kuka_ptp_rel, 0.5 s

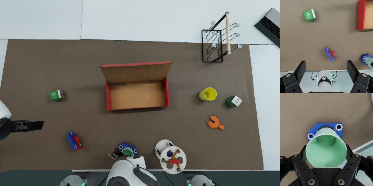R joints 16 1 46 -128 0 129 96, 238 59 104, -1 0 -100, -55 -84 1, 77. L joints -15 -26 6 -118 2 94 -5, 419 393 354, 2 -1 -100, -1 -100 1, 86. Camera 458 11 882, 15 -2 -99, 1 -100 2

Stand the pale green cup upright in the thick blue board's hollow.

R: PTP_REL {A1 -0.02, A2 0.17, A3 0.02, A4 0.10, A5 -0.04, A6 -0.02, A7 0.03}
R: GRIP(37.1)
L: PTP_REL {A1 0.12, A2 -0.07, A3 -0.18, A4 -0.15, A5 0.06, A6 0.19, A7 -0.03}
L: GRIP(85.5)
